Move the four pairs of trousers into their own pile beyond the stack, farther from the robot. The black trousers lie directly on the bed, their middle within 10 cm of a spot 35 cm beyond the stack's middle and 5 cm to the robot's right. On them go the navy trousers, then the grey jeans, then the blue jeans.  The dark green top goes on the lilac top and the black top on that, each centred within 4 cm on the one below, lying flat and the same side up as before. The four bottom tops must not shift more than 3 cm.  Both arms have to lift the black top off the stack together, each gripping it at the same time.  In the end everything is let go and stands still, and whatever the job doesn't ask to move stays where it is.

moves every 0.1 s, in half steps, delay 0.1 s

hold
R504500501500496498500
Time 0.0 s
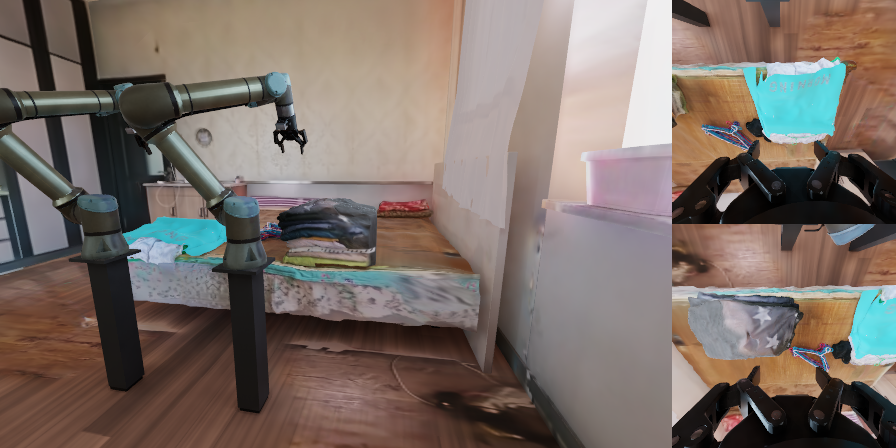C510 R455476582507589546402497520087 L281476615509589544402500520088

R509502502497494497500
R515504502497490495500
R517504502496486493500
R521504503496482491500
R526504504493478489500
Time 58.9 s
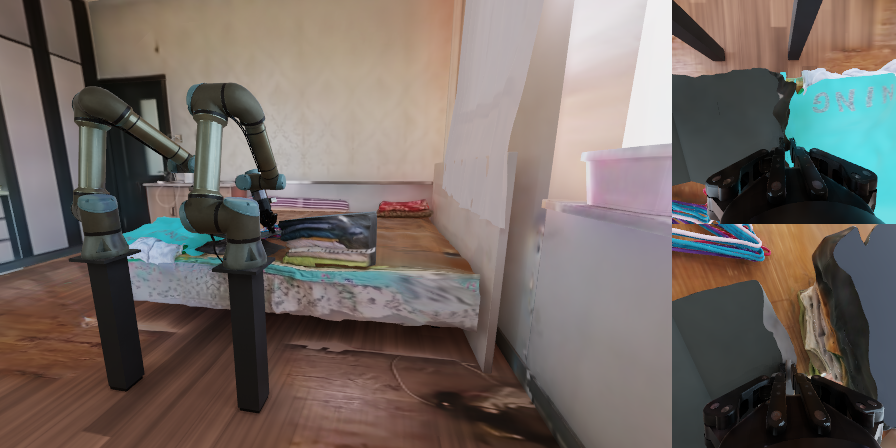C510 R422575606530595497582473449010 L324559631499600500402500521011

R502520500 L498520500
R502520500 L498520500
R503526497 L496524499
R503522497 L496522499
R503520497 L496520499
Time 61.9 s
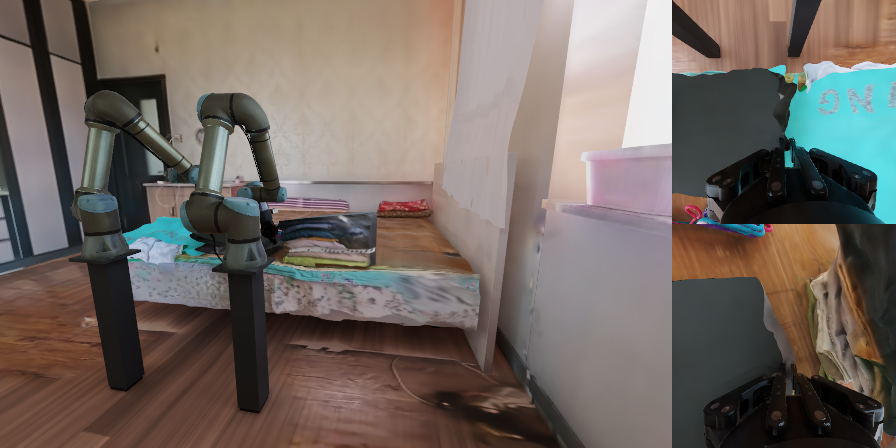C510 R423588606530595496582473449010 L323570631499600499402499521011

hold
R500498500500500498515 L500498500500498500516
R500494500500500498515 L500494500500498500516
R496448501502500501533 L500458500500498500528
R492404502503502505524 L500424502500500498517
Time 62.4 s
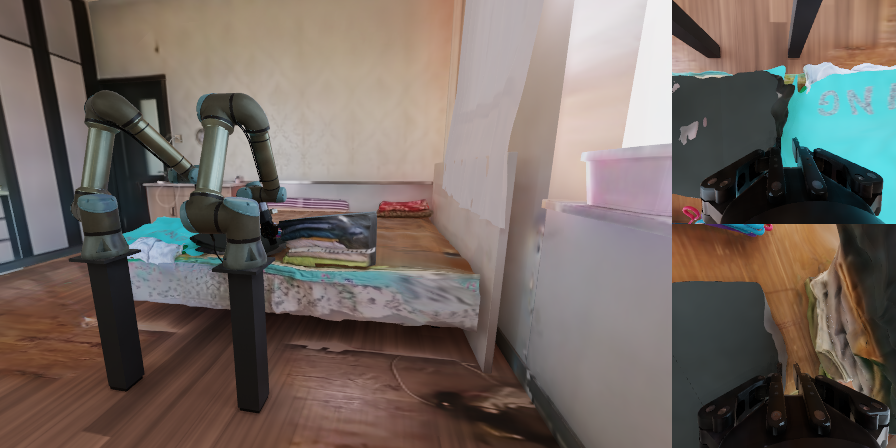C510 R423583605529595496582473449032 L323567631499600499402499520032

R510378500510506514518 L511400503507504496518
R533386494514510521505 L517404502514508497507
R560396485517510525500 L538412497517508496506
R571402480516510521500 L552418495516508496500
R579408476513510519500 L564424492514506497500
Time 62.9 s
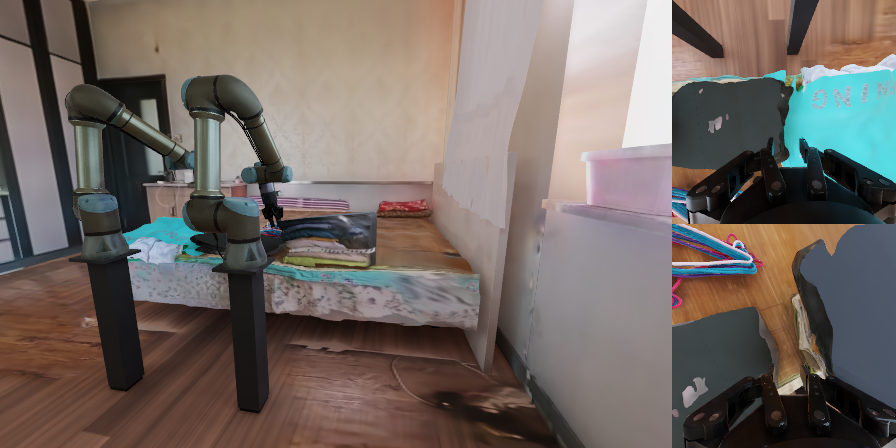C510 R431561603516599504581490442043 L329549630502600507403500525045

R579408476514510521500 L565424494514506497500
R548440486510506514500 L542452496508504498500
R520472497505502505500 L518478499
hold
hold
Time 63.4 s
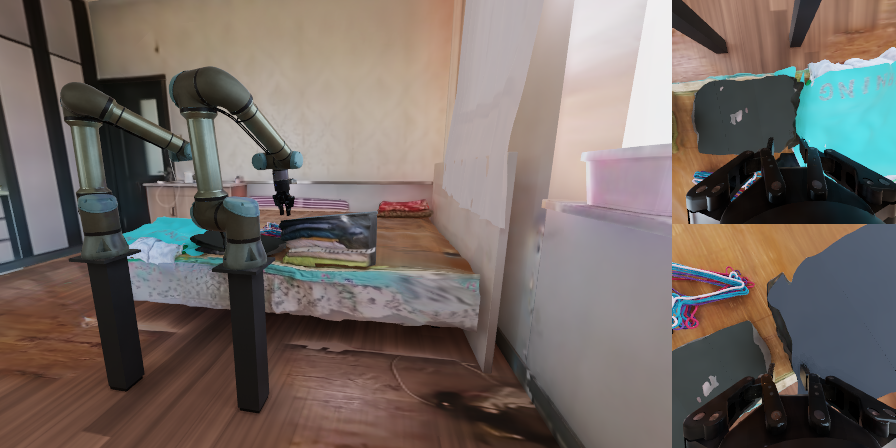C510 R440549600507599510579500439043 L337539630503599513404499528045

hold
hold
hold
hold
hold
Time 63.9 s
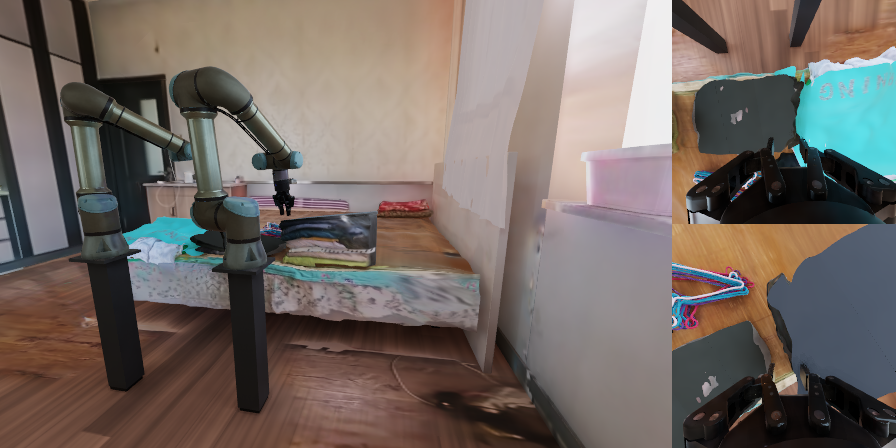C510 R441549600507599510579500439043 L337539630503599513404499528045

hold
hold
R515498502
R551490508
R606480512
R662470511498500500500
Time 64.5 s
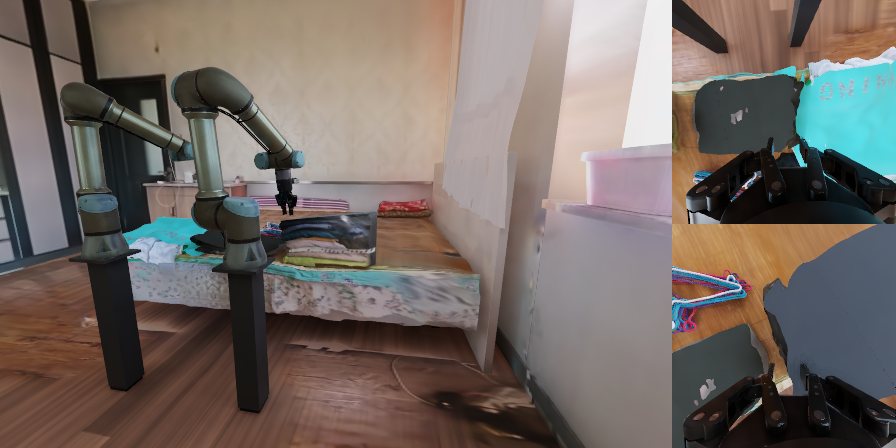C510 R449547602507599510579500439043 L337539630503599513404499528045

R706464500
R740458479
R759456449
R762456420
R750460394
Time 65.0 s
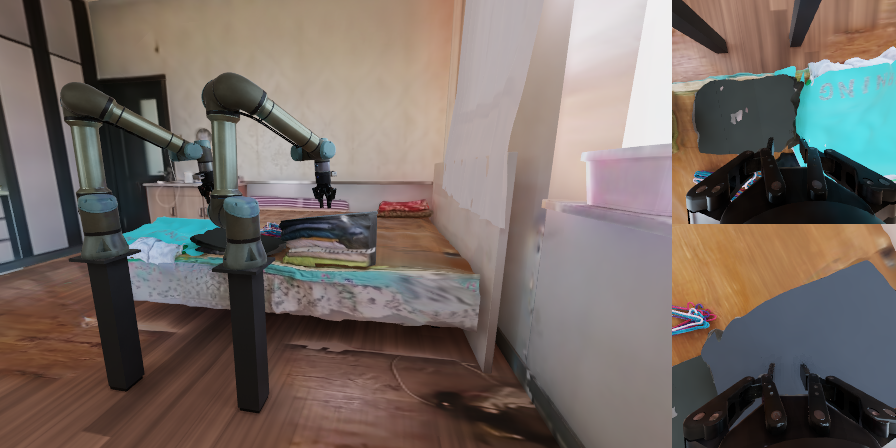C510 R503538595507599509579500439043 L337539630503599513404499528045

R725464379
R688470379
R639476395
R583486430
R535494468
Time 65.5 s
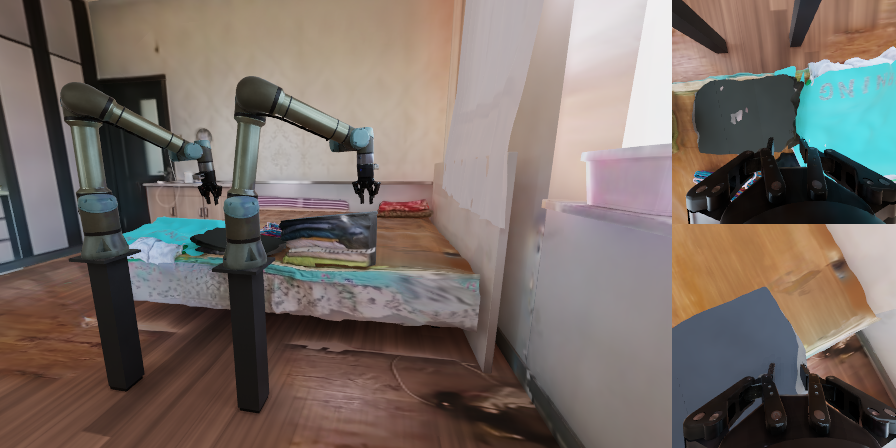C510 R543531570507599509579500439043 L337539630503599513404499528045

R508500492
hold
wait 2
L515498502
L554492511
L612488519
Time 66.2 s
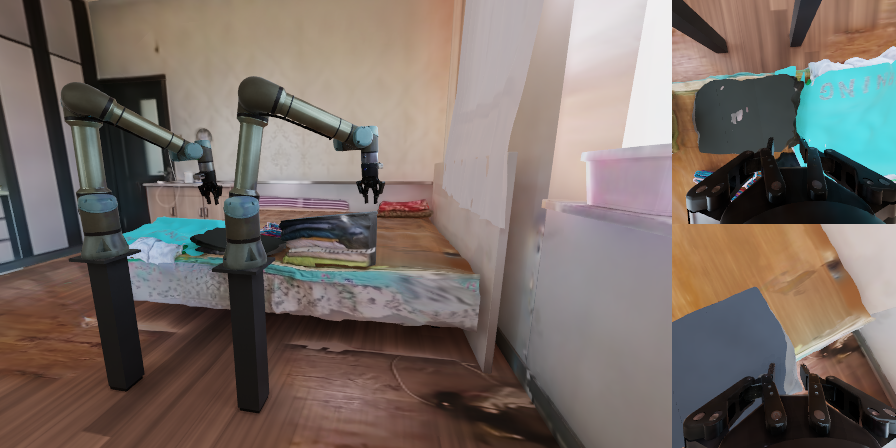C510 R544531569507599509579500439043 L343538631503599513404499528045

L669486524
L714490516
L748496502
L767508480
L769520455
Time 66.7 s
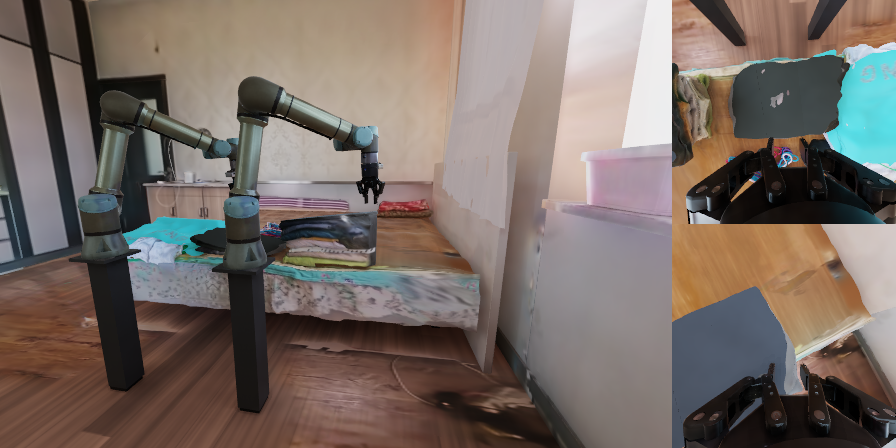C510 R544531569507599509579500439043 L389537633503599513404499528045

L759530433
L733536419
L696540418
L646536426
L591524450
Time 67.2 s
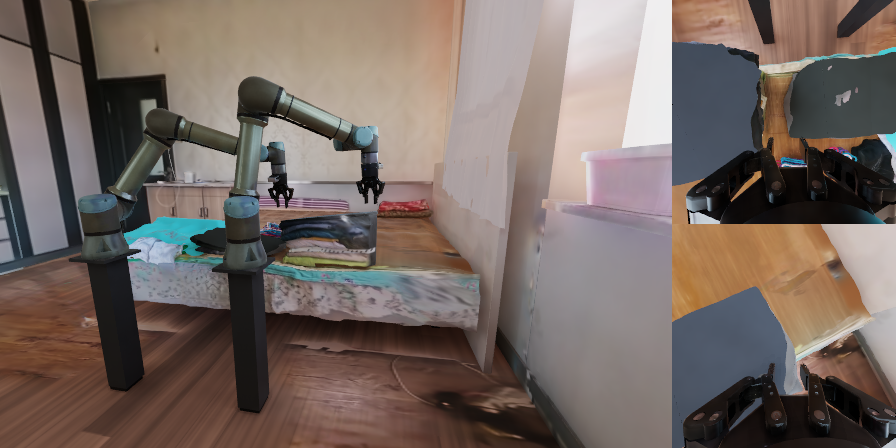C510 R544531569507599509579500439043 L440544616503599513404499528045

L539510476
L509504494
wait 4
R500502500 L500502500
R500504500 L502504500
R502506501 L502506501
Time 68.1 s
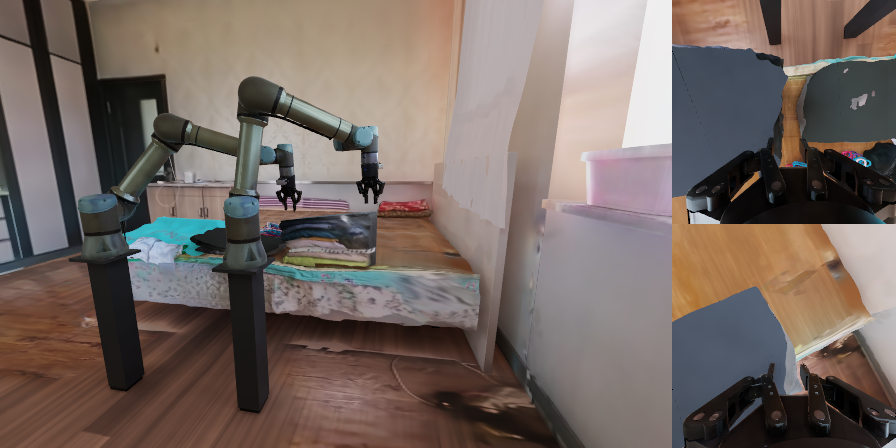C510 R544531569507599509579500439043 L445546613503599513404499528045

R502506501 L502506501
R502506500 L502506501
R502504500 L502504501
R502506500 L502506501
R502506500 L502504501
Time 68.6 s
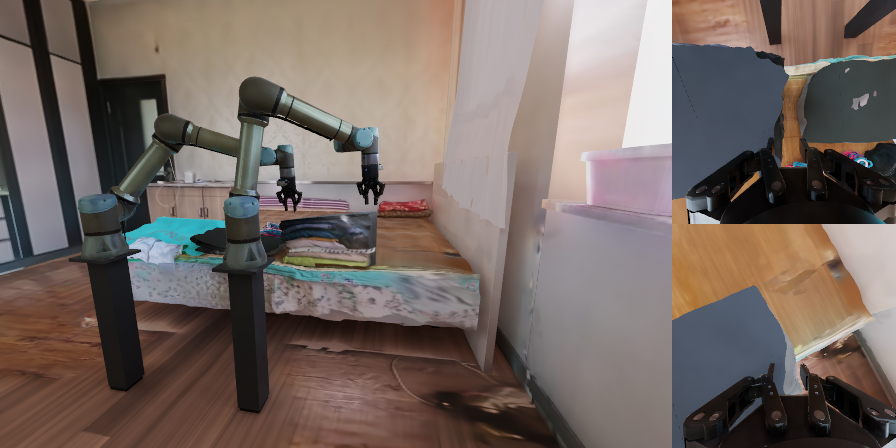C510 R545532569507599509579500439043 L445547614503599513404499528045

R502506500502502500500 L502506501
R502506500 L502506501
R502504500 L503506503
R502504500 L503506503
R502506500 L503504503
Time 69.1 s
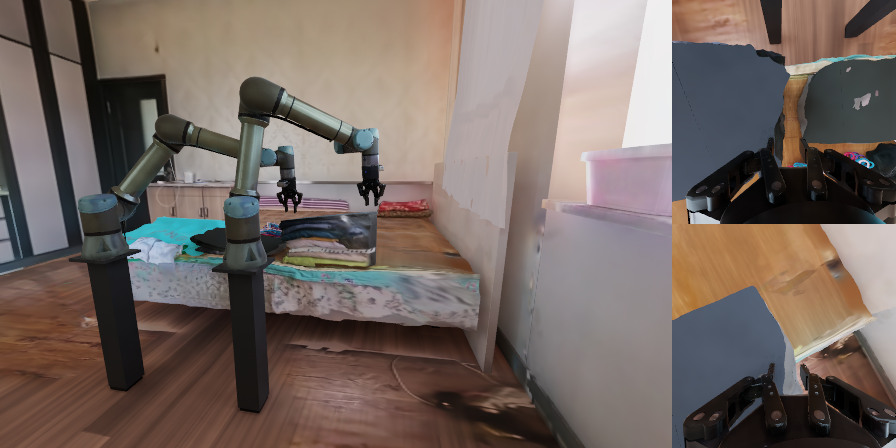C510 R545533569507599510578500438043 L446548614503599513404499528045

R502506501 L502504501
R502506500 L502504501
R502506500 L503506503
R500506500 L501506504
R500506502 L503506503
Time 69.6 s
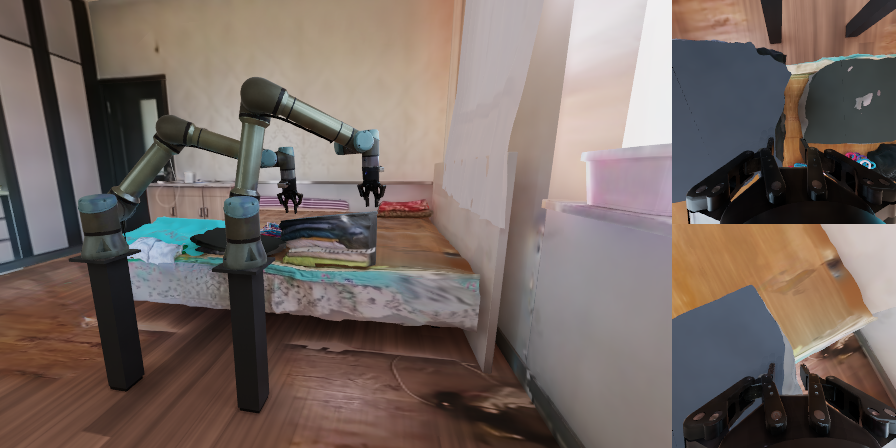C510 R546535569507599510578500438043 L446549614503599513404499528045

R502506500 L501504504
R502506500 L502506501
R502504500 L502504501500502500500
R502504501 L502506501
R502506501 L503504503
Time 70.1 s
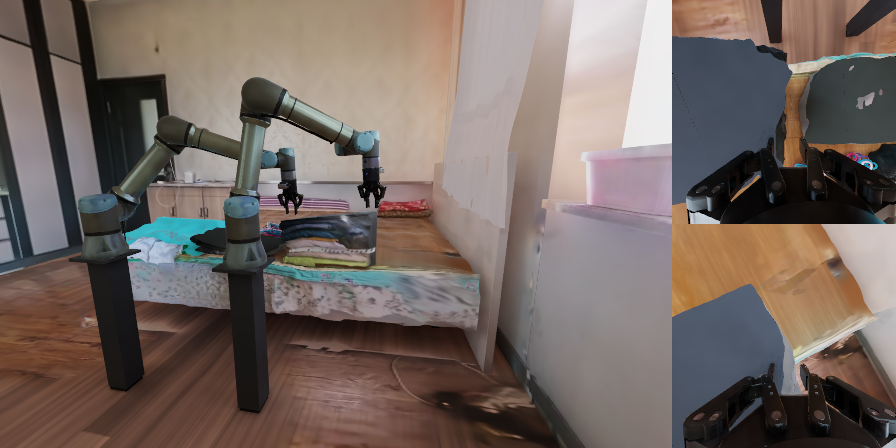C510 R546536569507599510578500438043 L446550614503599513404499528045

R502504500 L503504503
R500504500 L500504502
R500504500 L500504502
R500506502 L499506502
R500506502 L500506502
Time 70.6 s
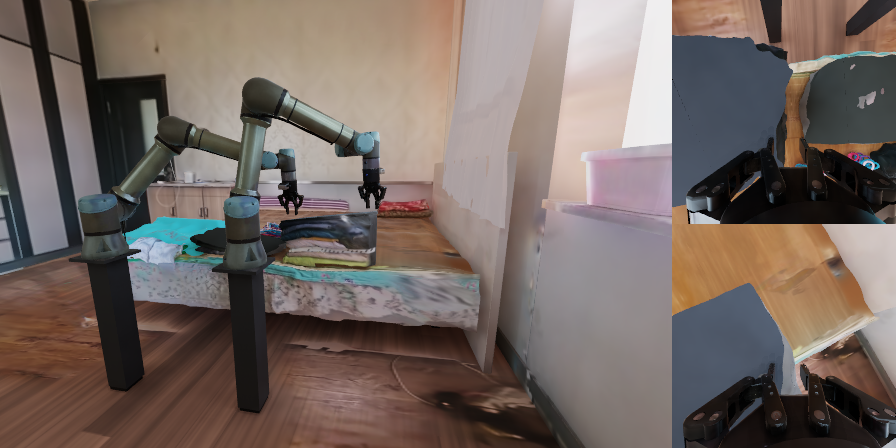C510 R546537569507599510578500438043 L447551614503599513404499528045

R500506502 L500506502
R500506502 L499508502
R500506502 L499508502
R498506500 L499508502
R498506500 L499508502
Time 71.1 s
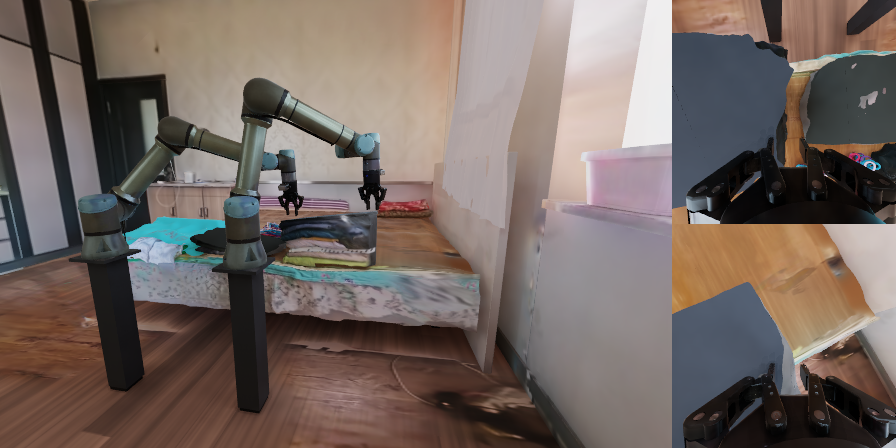C510 R546538569507599510578500438043 L447552614503599513404499528045

R499506502 L499508502
R500506502 L499508502
R500506502 L499508502
R500506502 L499508502
R500506502 L499508502
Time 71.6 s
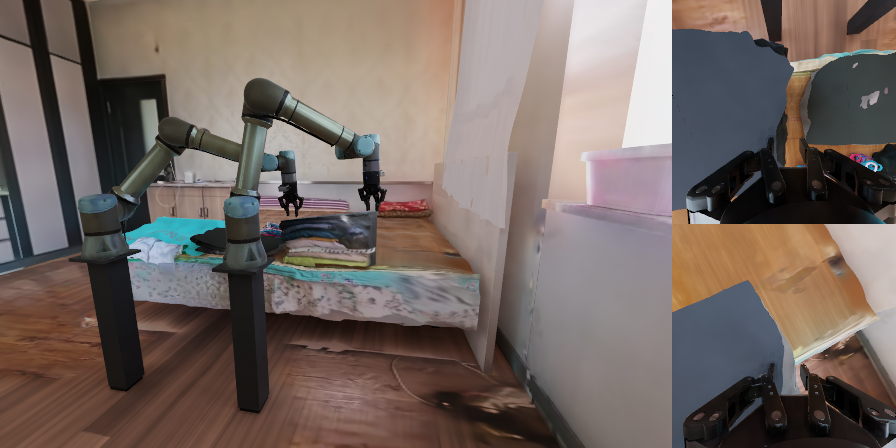C510 R546539569507599510578500438043 L447554615503599513404499528045

R500504502 L499506502
R498504500 L499506502
R498504500 L499506502
R500506502 L500508502
R500504502 L500506502
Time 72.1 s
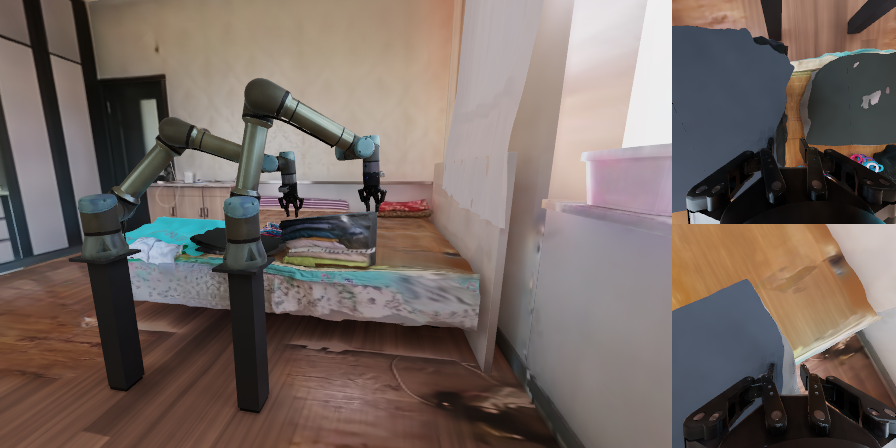C510 R547540569507599510578500438043 L447555615503599513404499528045

R500506502 L499506502
R500504502 L499504502
R500506502 L499506502
R499504502 L500506502
R498506500 L500508502
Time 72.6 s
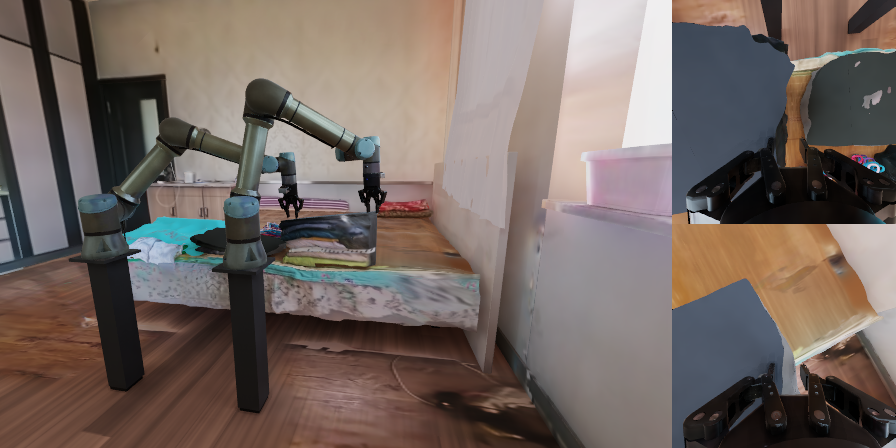C510 R547541569507599510578500438043 L447556615503599513404499528045

R499506502 L499508502
R500506502 L500506502
R500504502 L499506502
R500500500 L500500500
hold
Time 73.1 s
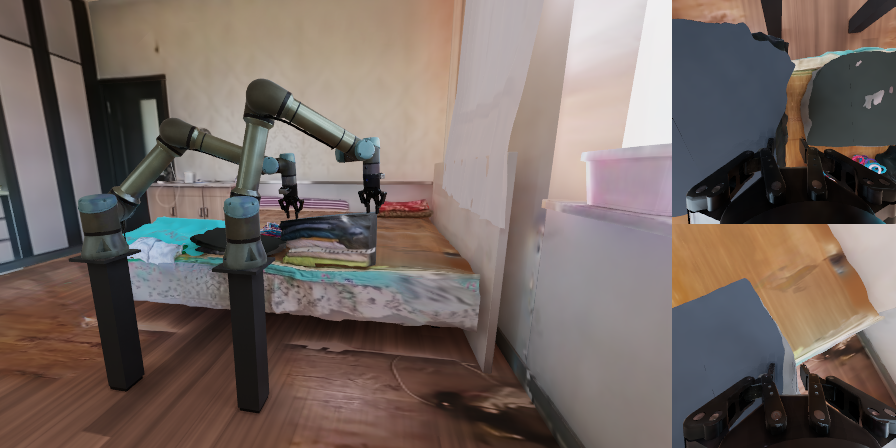C510 R547542569507599510578500438043 L447557615503599513404499528045

hold
hold
L500502502
L500504502
L500506502
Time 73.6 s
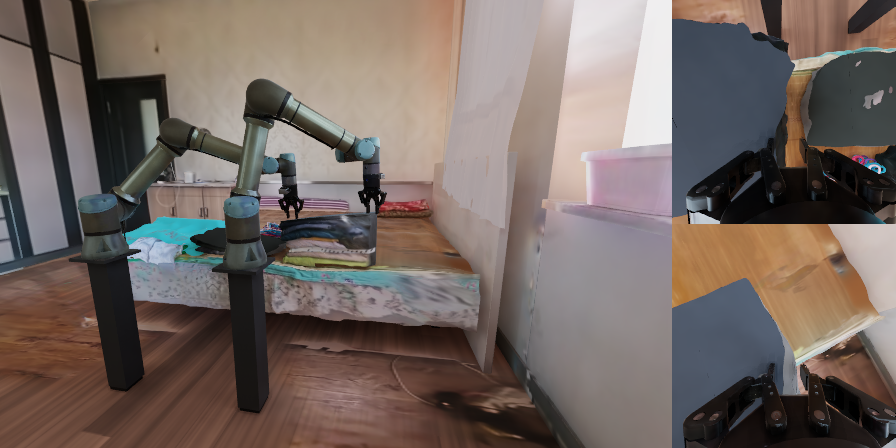C510 R547542569507599510578500438043 L447557615503599513404499528045

L500500500
hold
hold
L500498500
hold
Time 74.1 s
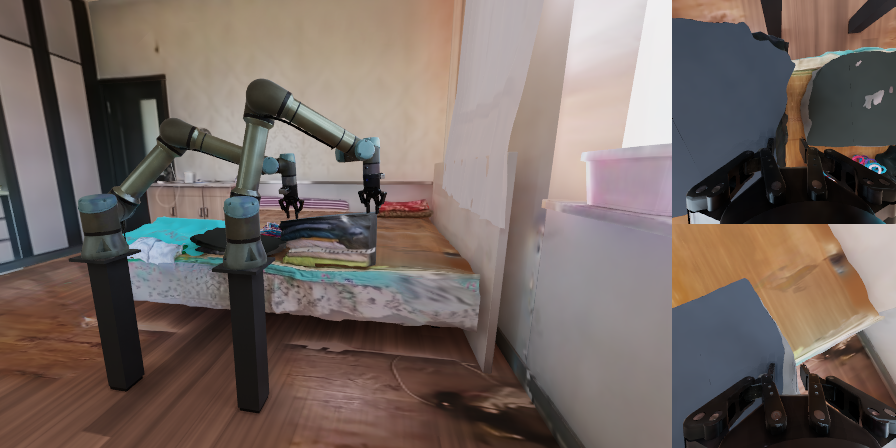C510 R547542569507599510578500438043 L447557615503599513404499528045

hold
hold
hold
R500498500500500500460 L500498502500500500460
R500496500500500500460 L500498502500500500460
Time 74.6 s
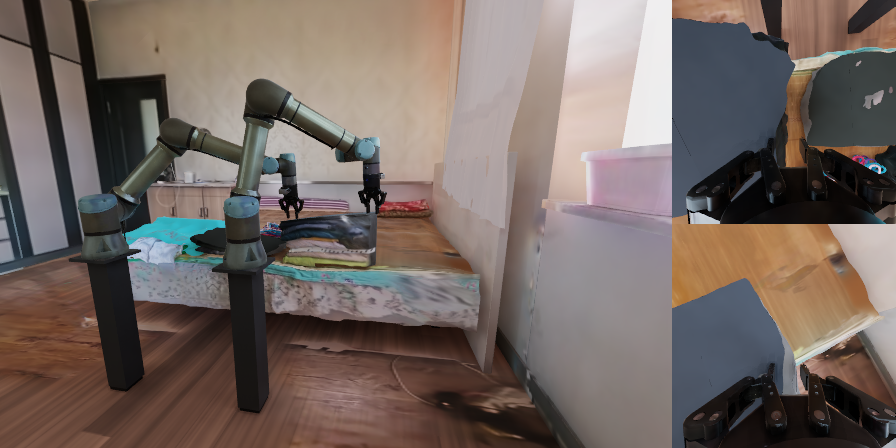C510 R547542569507599510578500438041 L447557615503599513404499528043

R500496500500500500460 L500498500500500500460
R498496499500500500475 L498500500500500500475
R498496499500500502490 L500498500500500500491
R498496499500500502490 L500496500500500500491
R498496500500500502490 L500496500500500500491
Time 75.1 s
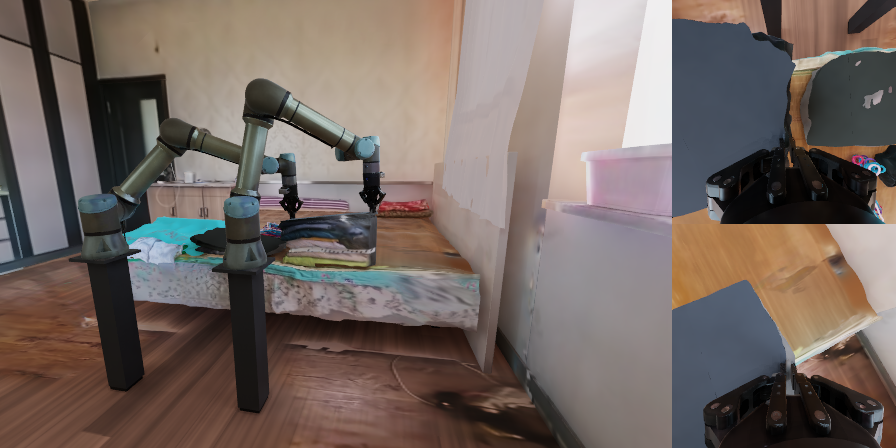C510 R547541569507599510578501438010 L447556615503599513404499528010

R498498500 L500496500
R500496500 L500496500
hold
hold
hold
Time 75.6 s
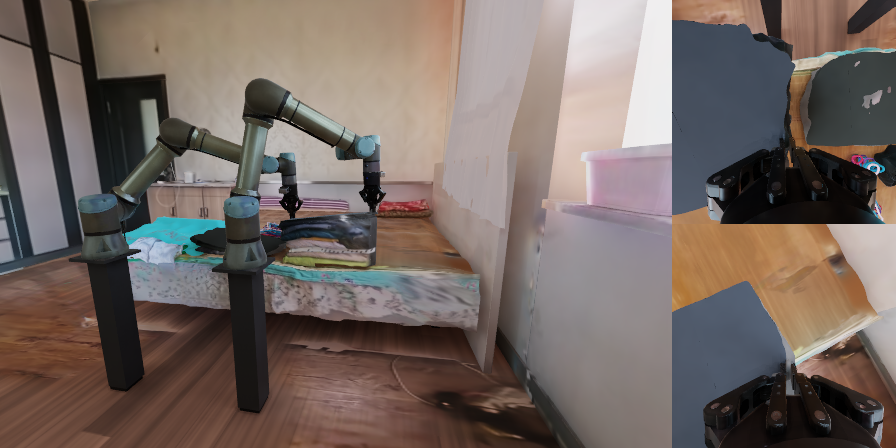C510 R547540569507599510578501438010 L447556615503599513404499528010

hold
R496472501 L504464499
R494444501 L505428497
R492424502 L509400496
R491426504 L509400494
R493452504 L507438496
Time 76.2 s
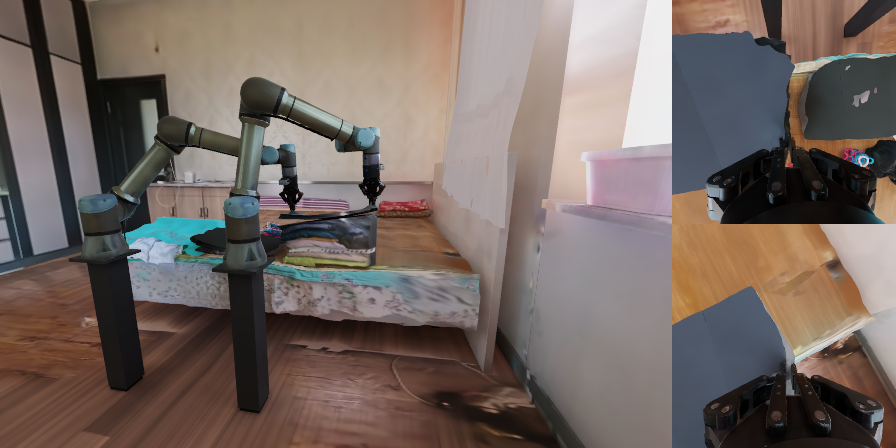C510 R545529569507599510578501438010 L448541615503599513404499528010

R499478502 L504474499
hold
hold
L498504500
L498504500
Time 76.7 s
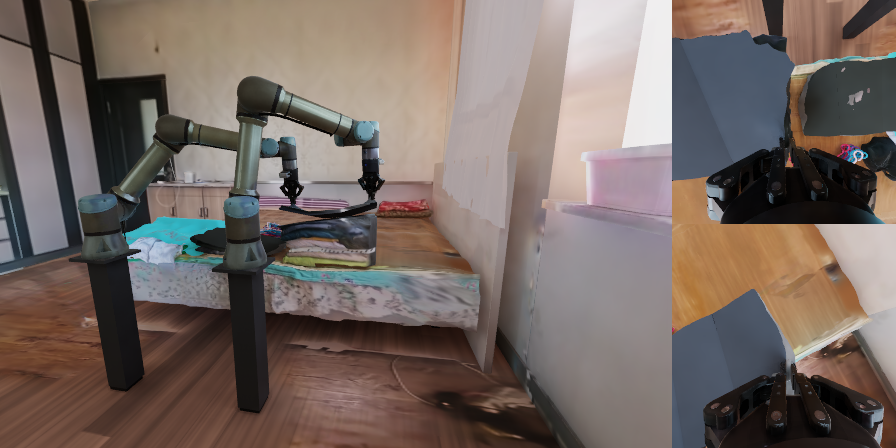C510 R545526570507599510578501438010 L448537615503599513404499528010

L498504500
L500504500
hold
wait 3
R505502511 L502500508500500498491
R508504523 L504500517499498496491
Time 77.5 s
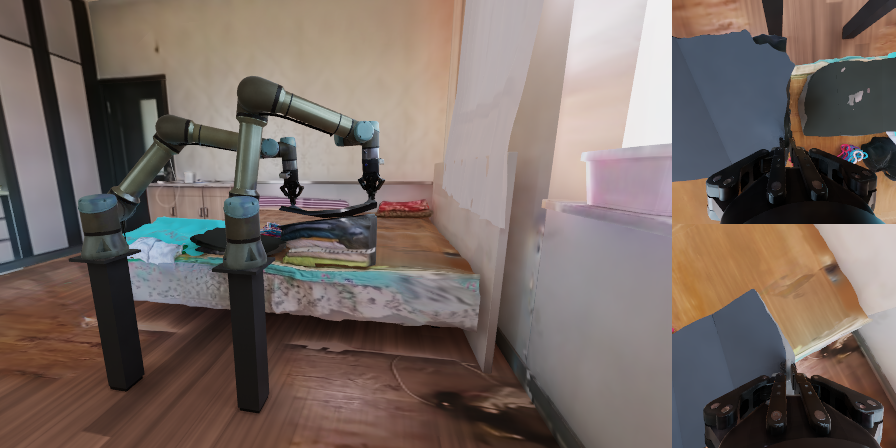C510 R546526571507599510578501438010 L448538615503599513404500528010

R510504532500498498490 L508498523500498494491
R510504531 L508498525500498494491
R510502531 L508498525500498494491
R510504531500498500490 L508500525499498494491
R512504530 L508496525499498494491
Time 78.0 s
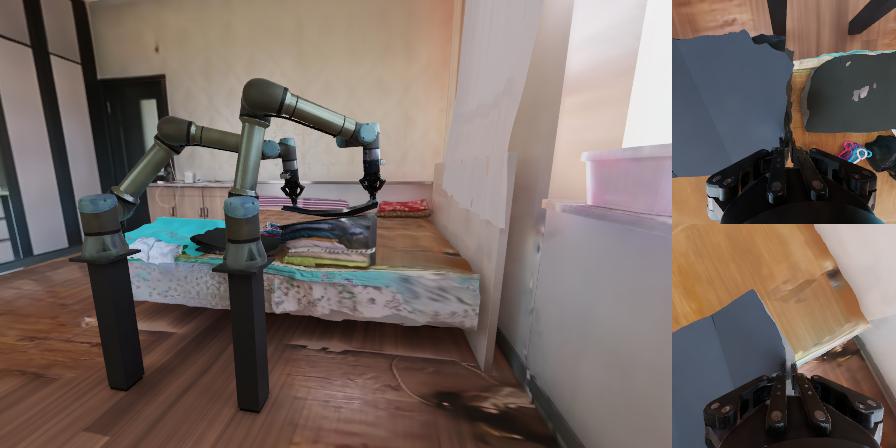C510 R548527578508599510579500439010 L450538621507599513404504527010

R512504530500496498490 L508498523499498494491
R510502531 L508498525500498494491
R510502531 L508498525500498494491
R510504531500498500490 L510496524500498494491
R510504531 L510498522499498494491
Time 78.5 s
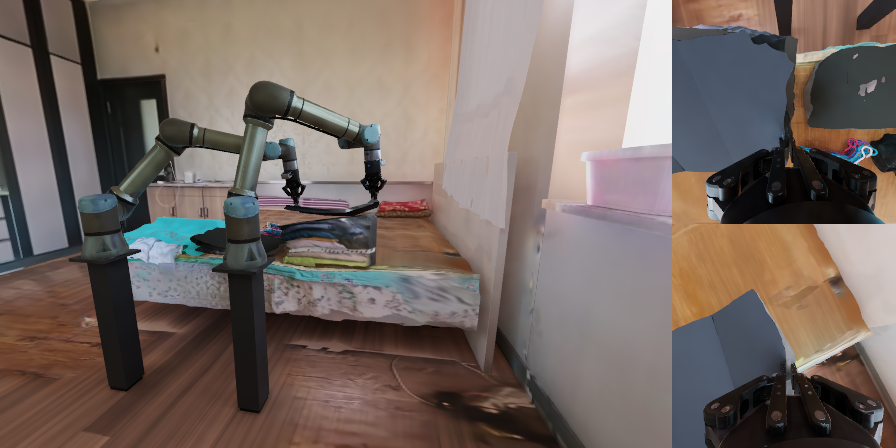C510 R551527584509599510580499440010 L452538625511599513404508525010

R510504531500496500490 L510498522499498494491
R510504531 L508498525499498494491
R510504531 L508496525500498494491
R510504531500498498490 L508498525500496494490
R510504531 L508498525500496494490
